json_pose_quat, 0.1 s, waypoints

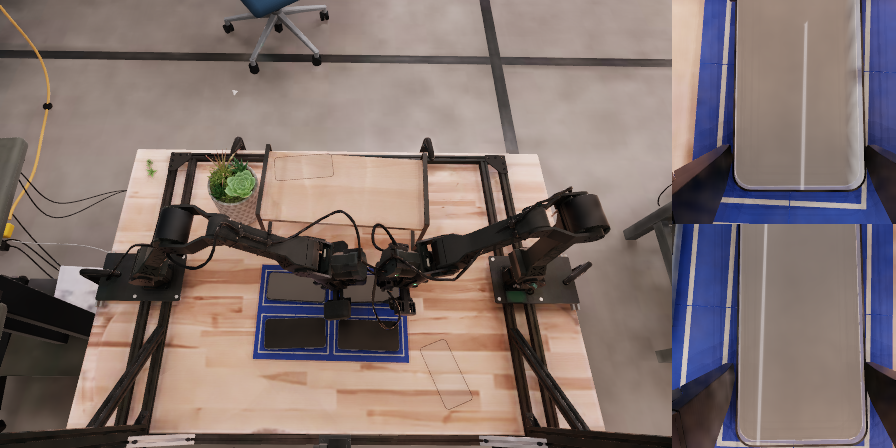R -23 -123 31, -2 42 -91, 100 3 0, 70. L -26 -23 32, 1 -39 -92, -100 -3 1, 71. Camera -308 11 1028, 42 -1 -91, 0 -100 1
{"right": {"position": [-0.023, -0.123, 0.031], "rotation": [0.155, -0.680, -0.701, -0.148], "gripper": 0.070}, "left": {"position": [-0.026, -0.023, 0.032], "rotation": [0.141, 0.704, -0.682, 0.140], "gripper": 0.071}}

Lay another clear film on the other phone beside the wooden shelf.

{"right": {"position": [-0.023, -0.123, 0.025], "rotation": [0.160, -0.679, -0.700, -0.153], "gripper": 0.060}, "left": {"position": [-0.026, -0.025, 0.029], "rotation": [0.138, 0.704, -0.683, 0.137], "gripper": 0.060}}
